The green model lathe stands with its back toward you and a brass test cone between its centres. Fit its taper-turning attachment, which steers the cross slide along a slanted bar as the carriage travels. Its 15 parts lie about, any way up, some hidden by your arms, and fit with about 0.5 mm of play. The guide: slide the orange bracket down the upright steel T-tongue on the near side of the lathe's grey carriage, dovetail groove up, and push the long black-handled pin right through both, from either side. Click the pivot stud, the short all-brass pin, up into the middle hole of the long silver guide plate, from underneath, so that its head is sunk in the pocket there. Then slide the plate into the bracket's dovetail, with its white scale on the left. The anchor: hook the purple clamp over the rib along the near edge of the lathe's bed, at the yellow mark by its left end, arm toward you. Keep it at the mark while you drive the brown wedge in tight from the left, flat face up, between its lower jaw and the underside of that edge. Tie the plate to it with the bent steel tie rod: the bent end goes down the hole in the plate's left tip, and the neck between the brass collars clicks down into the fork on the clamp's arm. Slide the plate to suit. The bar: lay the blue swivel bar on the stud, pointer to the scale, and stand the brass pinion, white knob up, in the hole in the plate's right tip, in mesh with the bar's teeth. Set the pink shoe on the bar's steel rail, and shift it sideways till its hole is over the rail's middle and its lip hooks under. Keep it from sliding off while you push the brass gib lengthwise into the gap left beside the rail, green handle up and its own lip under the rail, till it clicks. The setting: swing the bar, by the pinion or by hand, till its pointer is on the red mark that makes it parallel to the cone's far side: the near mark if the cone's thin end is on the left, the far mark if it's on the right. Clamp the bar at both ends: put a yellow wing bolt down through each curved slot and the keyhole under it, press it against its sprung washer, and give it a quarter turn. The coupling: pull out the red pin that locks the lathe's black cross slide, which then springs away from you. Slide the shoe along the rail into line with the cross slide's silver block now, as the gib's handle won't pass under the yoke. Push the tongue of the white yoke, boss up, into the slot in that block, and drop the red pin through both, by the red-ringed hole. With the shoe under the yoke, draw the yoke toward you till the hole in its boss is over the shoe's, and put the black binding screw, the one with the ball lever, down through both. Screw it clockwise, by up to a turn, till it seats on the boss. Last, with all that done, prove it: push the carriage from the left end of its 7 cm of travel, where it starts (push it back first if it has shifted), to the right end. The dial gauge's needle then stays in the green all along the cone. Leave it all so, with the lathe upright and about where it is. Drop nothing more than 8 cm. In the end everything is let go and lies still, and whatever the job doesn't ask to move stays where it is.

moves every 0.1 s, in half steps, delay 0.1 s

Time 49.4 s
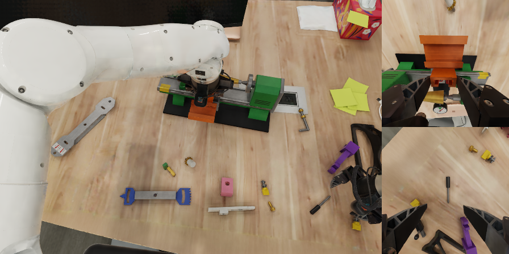C562 R606688293487599506445488583080e615589217 L513666366505597525402500520048e453569306

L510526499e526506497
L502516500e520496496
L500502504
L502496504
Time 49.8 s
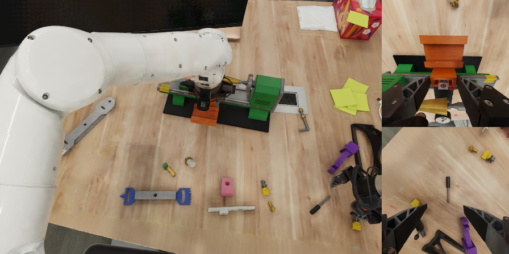C562 R606688293487599506445488583080e615589217 L514671366505597525402500520048e456571306

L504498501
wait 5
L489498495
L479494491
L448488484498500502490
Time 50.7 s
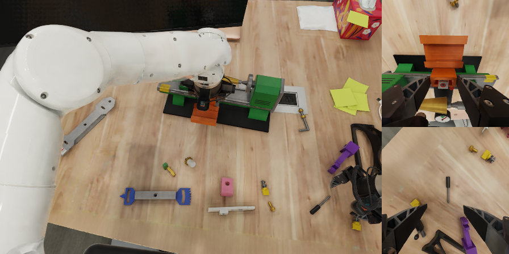C562 R606688293487599506445488583080e615589217 L514671366506597525402500520048e455569306

L425484477
L397478468496500500490e423442483
L384472460494500501490e410438475
L372468461494500503490
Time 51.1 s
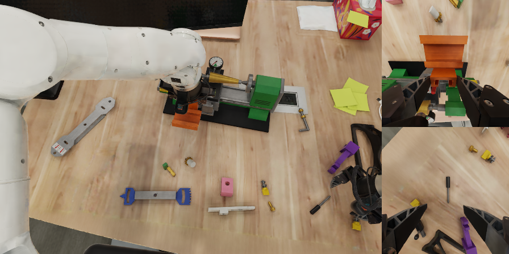C562 R606688293487599506445488583080e615589217 L498667360505597522402500521048e442561304

L376470457492500503490
L376472455492498503490
L378472457492498501490
L378472457492500501490
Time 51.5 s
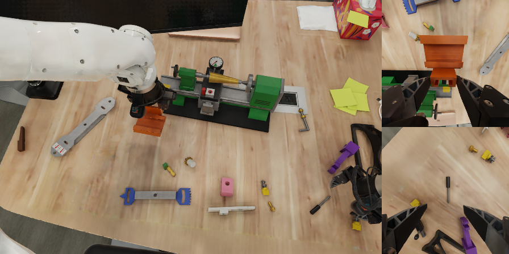C562 R606688293487599506445488583080e615589217 L472662352503598517402499521048e422553296

L378472457492500501490
L378472457492498501490
L378472457492498501490
L380472456492498501490
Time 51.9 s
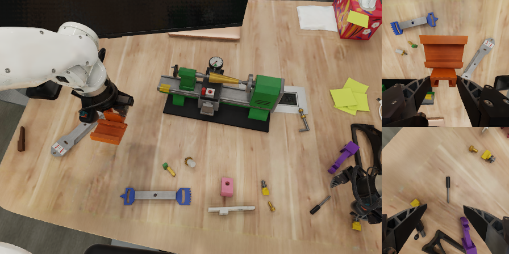C562 R606688293487599506445488583080e615589217 L446656343501599511402499521048e403551282

L380470458492498499490
L382470460494500499490
L382472460496498499490e464490422
L388472461496498499490e509440438
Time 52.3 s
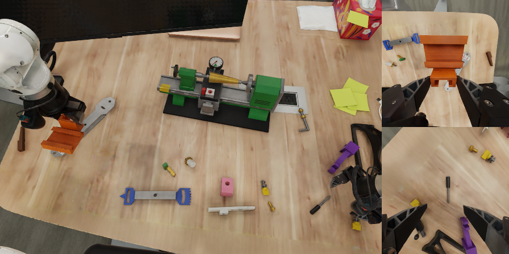C562 R606688293487599506445488583080e615589217 L422651334501600505402500521048e389554266

L379470462495498505490
L395476468497496504490
L418482476
L450488484e517474488
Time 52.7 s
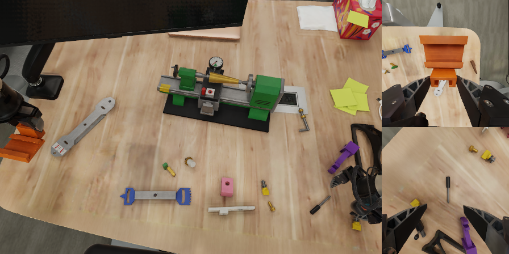C562 R606688293487599506445488583080e615589217 L401647327501600502402500521048e391545257

L469492490498498502490e522472499
L481496494
L492502497
hold
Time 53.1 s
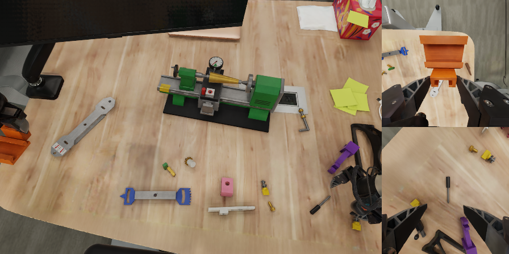C562 R606688293487599506445488583080e615589217 L395645325500600501402500520048e393541256

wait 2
Le515486508
L500502498e550460526
Le560454533
L493502495e539474519
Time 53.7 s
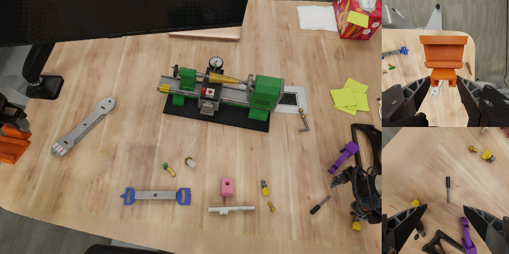C562 R606688293487599506445488583080e615589217 L395645325500600501402500520048e397538258

hold
L504500501
L504498503
hold
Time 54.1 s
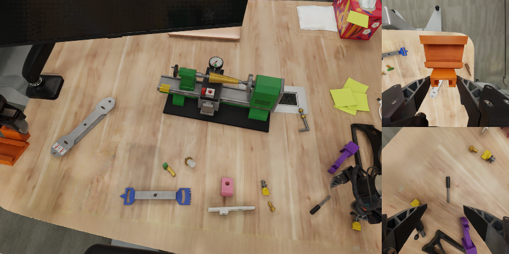C562 R606688293487599506445488583080e615589217 L395645325500600501402499520048e400536259

hold
hold
L490496497
L481492494
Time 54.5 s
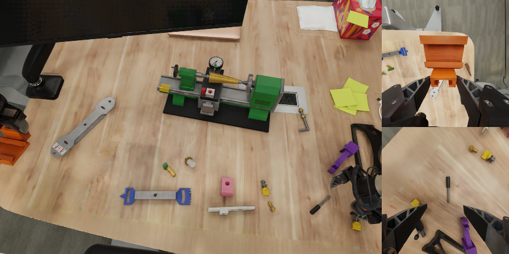C562 R606688293487599506445488583080e615589217 L395645325500600500402500520048e402535260

L460480489e522482495
L443472483502500498490e526478495
L431470480
L440472483
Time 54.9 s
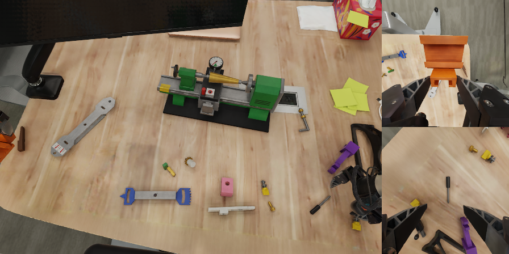C562 R606688293487599506445488583080e615589217 L387642322501600501402501521048e404532259

L461478491
L475486495e517490506
L490494499e519490510
L492498499
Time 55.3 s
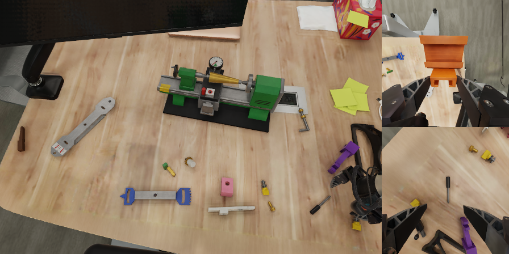C562 R606688293487599506445488583080e615589217 L380638320501600501402501521048e405531258

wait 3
Le502498498
L500498500e502498500
Le502498500
Le502498500
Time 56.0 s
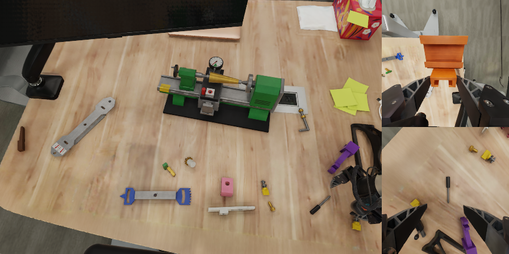C562 R606688293487599506445488583080e615589217 L379638320501600501402500520048e406531258

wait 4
L509502507502502500490e504498500
L533502526508506499490e508496503
L567502552518510498490e515492504
L602502574524514495490e519490508
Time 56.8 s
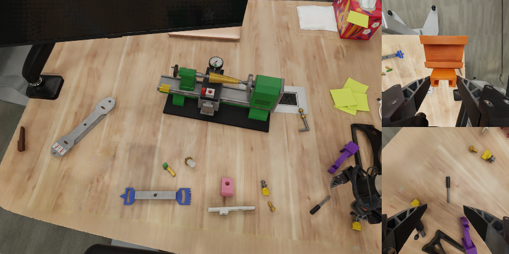C562 R606688293487599506445488583080e615589217 L383638324501600506403500522048e408530259

L629502583527516493490e524490511
L649500582531516492490e528488513
L662498571531512490490e532486512
L666498554529506490490e534488512
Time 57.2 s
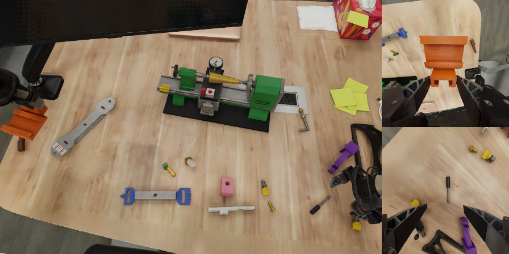C562 R606688293487599506445488583080e615589217 L410637341508596528405499531048e412528261

L655500533525500493490e534488512
L643504513519496494490e534490512
L622508493513494494490e532492512
L596512480508492497490e528492511
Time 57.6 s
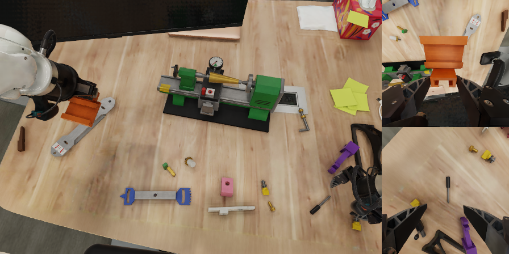C562 R606688293487599506445488583080e615589217 L439637349511589545404498527048e419526263

L571514473504490500490e523494507
L549512474502492502490e519496506
L530508480e510498503
L513504490e504500501
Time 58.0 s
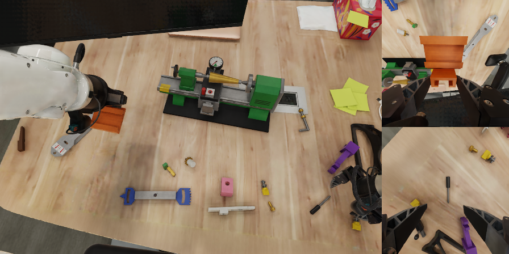C562 R606688293487599506445488583080e615589217 L452639345509587549402498521048e423524265

L504502498
hold
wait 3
L508504503
L519508506
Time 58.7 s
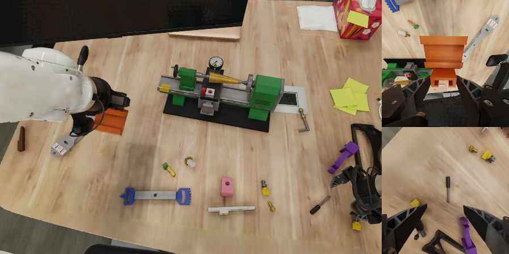C562 R606688293487599506445488583080e615589217 L453640344509587549402498521048e424525266

L542516517496500500490
L559522525494500501490
L582532530492500501490
L597540534488500501490
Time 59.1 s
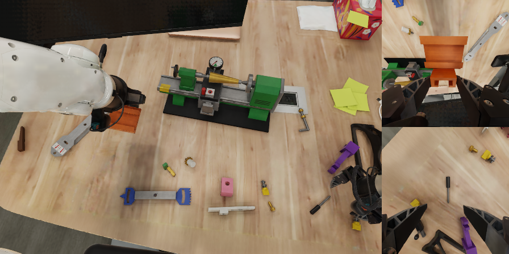C562 R606688293487599506445488583080e615589217 L462643348508588546402498520048e430527273

L605544535486502502490
L605544537488502501490
L603544538486502502490
L605542537486502502490
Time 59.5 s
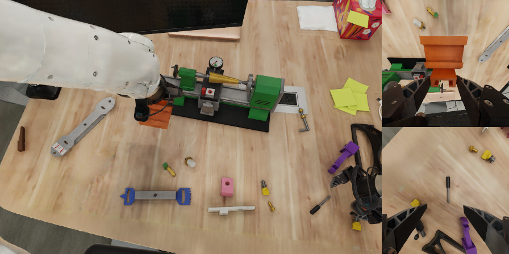C562 R606688293487599506445488583080e615589217 L483652354506592538402499520048e444535286

L604542542488502501490
L606542539488502501490
L597542536490500501490
L593542535492500499490
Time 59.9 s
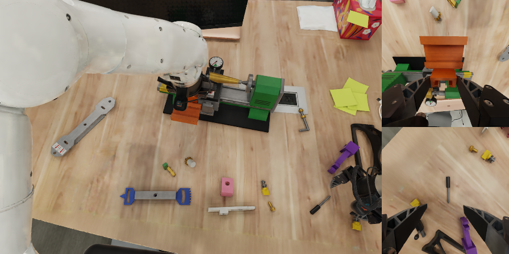C562 R606688293487599506445488583080e615589217 L503660362505596529402499521048e459548296

L563544524
L538546515
L513538506
L502528504
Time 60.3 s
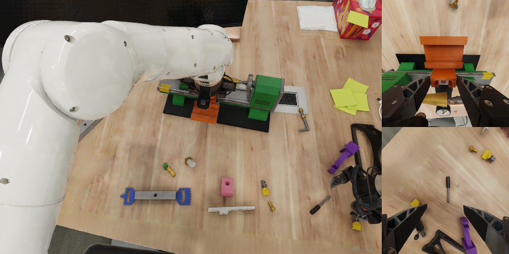C562 R606688293487599506445488583080e615589217 L515668366506596526402500521048e467560300

L499512504
hold
hold
hold
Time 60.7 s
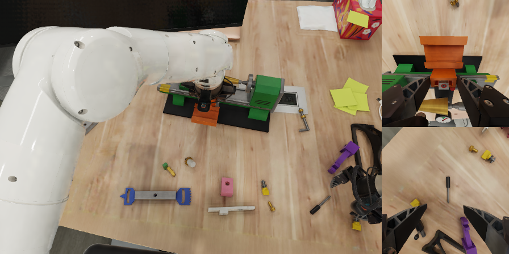C562 R606688293487599506445488583080e615589217 L515671366505596526402500521048e468563301

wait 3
L500506500
L500512500
L500514498
L500514498
L500514500
L500512498
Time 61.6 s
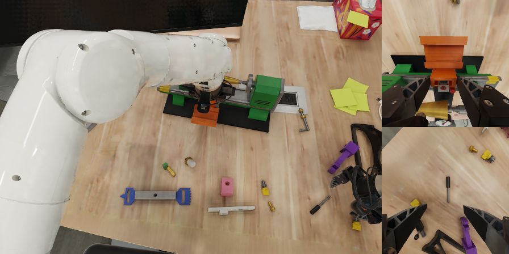C562 R606688293487599506445488583080e615589217 L515673367505596526402500521048e468564301

L500514500
L500518498
L500500500
L500500500
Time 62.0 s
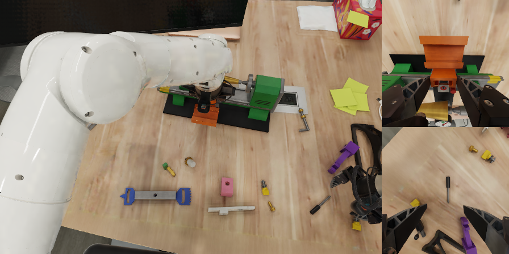C562 R606688293487599506445488583080e615589217 L515674367506596527402500521048e469565302

hold
hold
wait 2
L500500496502500500490
L499504494
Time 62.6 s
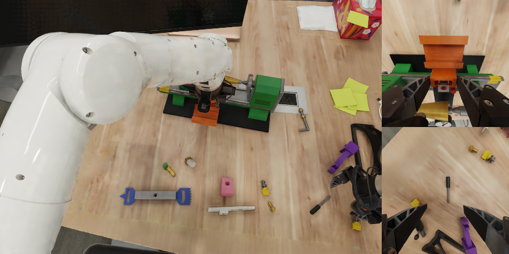C562 R606688293487599506445488583080e615589217 L515674367506596527402500521048e469566302

L497504494
L497504492
L497504492
L499504492
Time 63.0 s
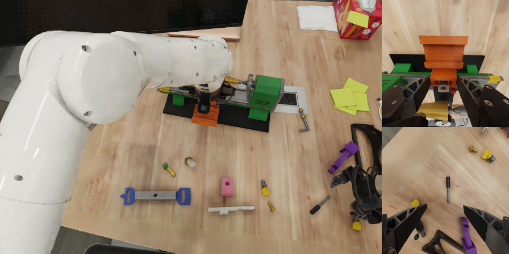C562 R606688293487599506445488583080e615589217 L515674367506596528402500521048e469565301

L499504492
L499504492
L499504492
L499504492e489502505
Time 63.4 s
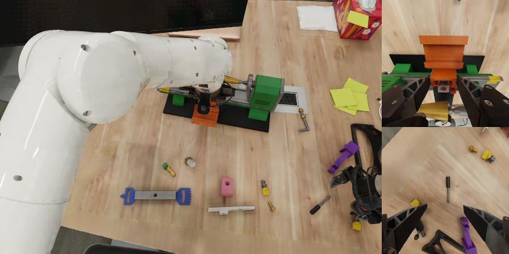C562 R606688293487599506445488583080e615589217 L515674367506596528402500521048e468565301

L499504492e487502506
L499504494
L499504494
L500502496
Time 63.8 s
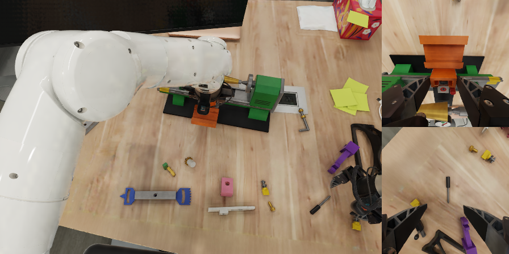C562 R606688293487599506445488583080e615589217 L515674366506596528402500521048e467565302

L500500496
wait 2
L500496504
L500496504
L500500504
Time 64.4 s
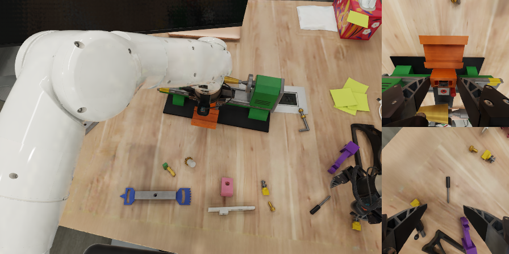C562 R606688293487599506445488583080e615589217 L515674366506596527402500521048e467565302

L500500500
hold
hold
hold
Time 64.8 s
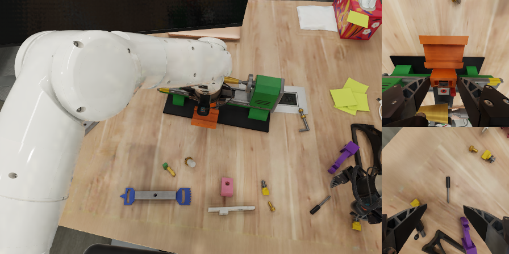C562 R606688293487599506445488583080e615589217 L515674366506596527402500521048e467565302

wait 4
L500506502
L500512502
L500516502
L500516500
L500518498
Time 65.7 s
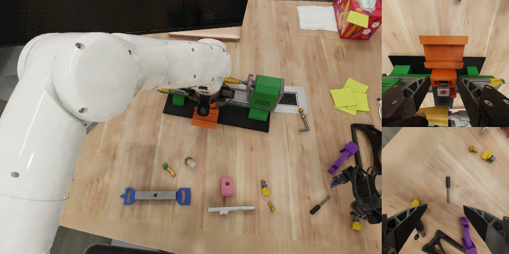C562 R606688293487599506445488583080e615589217 L515676366506596527402500521048e467566302

L500516498
L500516500
L500518500
L500516500
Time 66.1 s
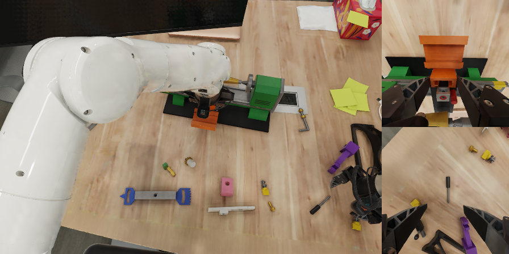C562 R606688293487599506445488583080e615589217 L515679366506596527402500521048e468568303

L500514500
L500516500
L500516500
L500516502
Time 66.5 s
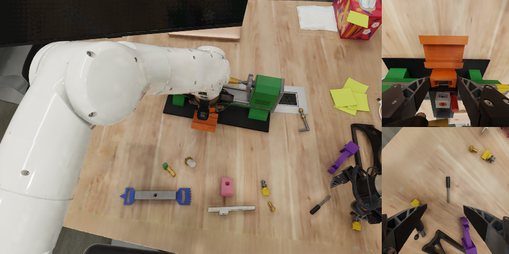C562 R606688293487599506445488583080e615589217 L515682366506596527402500521048e468570303

L500516502
L500514502
L500506502
hold
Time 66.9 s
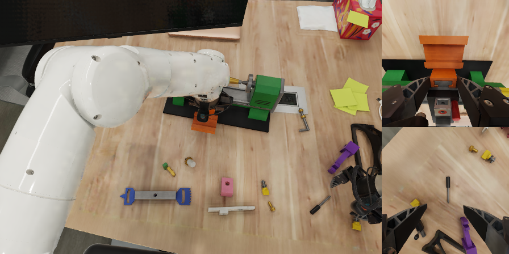C562 R606688293487599506445488583080e615589217 L515684366506596527402500521048e468572304

L500500500
hold
hold
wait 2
L500500500500500500514
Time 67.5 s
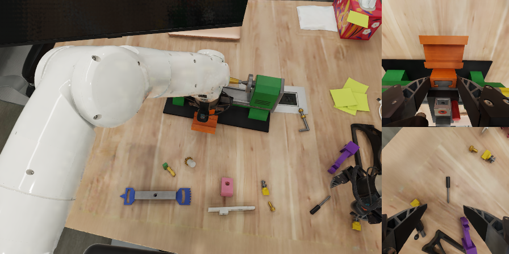C562 R606688293487599506445488583080e615589217 L515684366506596527402500521048e468572304

L500500500500500500510
L500500500500500500508
hold
hold
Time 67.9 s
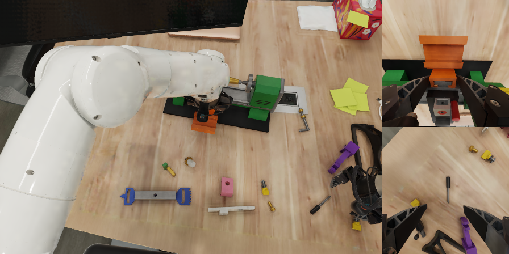C562 R606688293487599506445488583080e615589217 L515684366506596527402500521057e468572303

hold
L500492498
L500484496
L499466494
L497452490
L497456492
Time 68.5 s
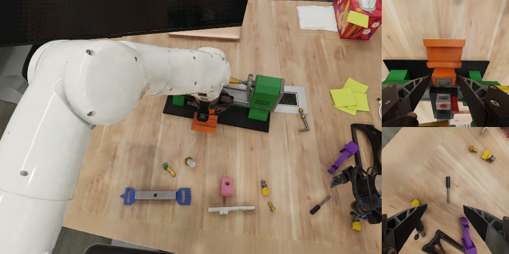C562 R606688293487599506445488583080e615589217 L515680365506596527402500521057e468569303

L498466496
L498482498
L498492500
hold
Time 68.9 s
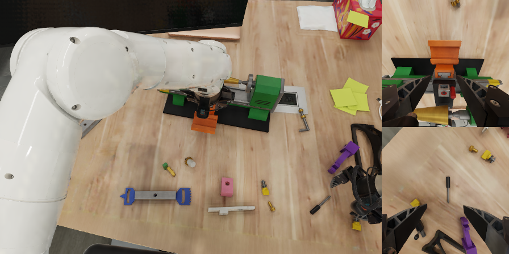C562 R606688293487599506445488583080e615589217 L515675364506596527402500521057e467563302

hold
hold
R492500497 L488496501
R485500494 L478494501500502500500
R466500482 L452490500500506500500
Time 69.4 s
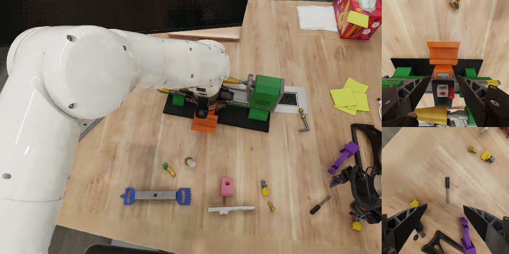C562 R605687293487599507445487583080e615589217 L513674364506596527402500521057e465562302

R452500474500498500500 L429488499500508500500
R448502470 L399490500500510500495
R454502471500496500500 L385494498500512500495
R467502480 L375498497500512502500
